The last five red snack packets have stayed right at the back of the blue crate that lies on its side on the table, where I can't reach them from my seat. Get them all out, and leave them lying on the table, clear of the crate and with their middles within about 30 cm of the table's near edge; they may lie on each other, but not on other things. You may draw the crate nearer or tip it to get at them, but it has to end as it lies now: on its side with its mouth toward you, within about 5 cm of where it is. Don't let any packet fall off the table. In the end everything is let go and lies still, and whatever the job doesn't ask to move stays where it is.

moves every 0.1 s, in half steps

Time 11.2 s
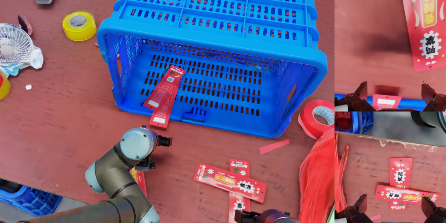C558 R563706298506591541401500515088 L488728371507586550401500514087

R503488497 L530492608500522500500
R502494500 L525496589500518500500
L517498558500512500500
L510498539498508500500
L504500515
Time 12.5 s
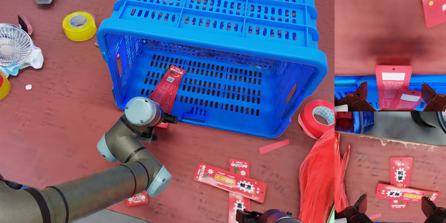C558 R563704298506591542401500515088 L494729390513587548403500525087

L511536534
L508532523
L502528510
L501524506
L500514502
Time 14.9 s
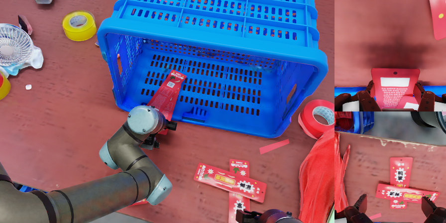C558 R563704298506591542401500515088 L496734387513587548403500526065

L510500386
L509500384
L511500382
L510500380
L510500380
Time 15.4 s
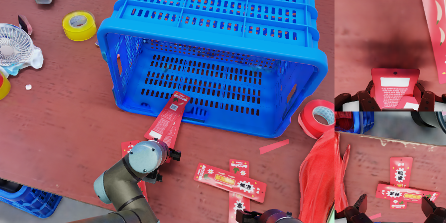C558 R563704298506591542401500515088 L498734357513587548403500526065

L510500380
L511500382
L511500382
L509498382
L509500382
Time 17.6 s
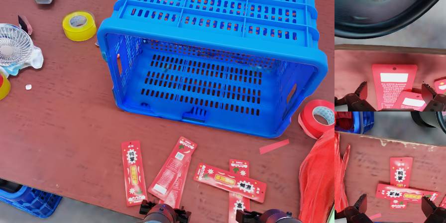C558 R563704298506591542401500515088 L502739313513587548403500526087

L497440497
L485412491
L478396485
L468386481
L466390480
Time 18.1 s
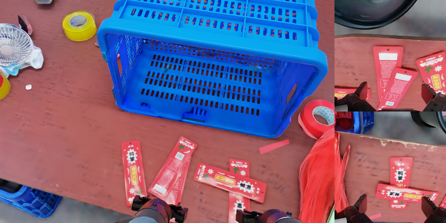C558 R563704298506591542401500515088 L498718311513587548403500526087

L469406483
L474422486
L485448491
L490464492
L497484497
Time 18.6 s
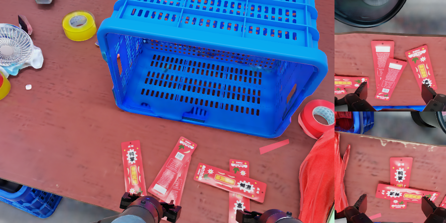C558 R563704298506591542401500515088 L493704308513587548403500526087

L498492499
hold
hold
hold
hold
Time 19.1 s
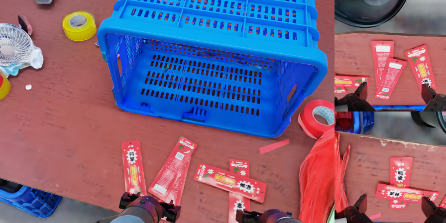C558 R563704298506591542401500515088 L493704308513587548403500526087

hold
hold
hold
hold
hold
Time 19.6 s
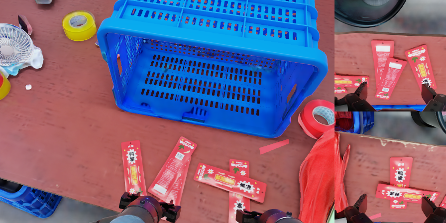C558 R563704298506591542401500515088 L493703308513587548403500526087

hold
hold
hold
hold
hold
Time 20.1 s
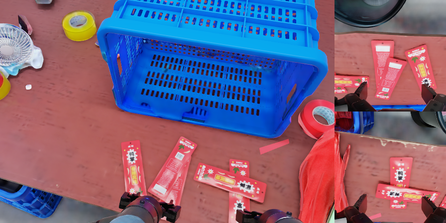C558 R563704298506591542401500515088 L493704308513587548403500526087

done
